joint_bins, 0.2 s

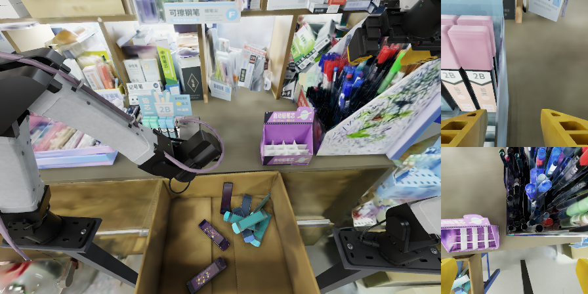R joints 15 77 99 -83 8 14, 277 -349 328, 51 0 -86, -1 -100 0, 94. L joints -70 115 56 6 -63 -51, 280 76 73, 93 5 -36, 6 -100 3, 41. Camera -157 -43 499, 69 6 -72, 6 -100 -2

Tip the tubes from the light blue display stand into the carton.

128 128 128 128 128 128 255 128 128 127 128 129 128 109
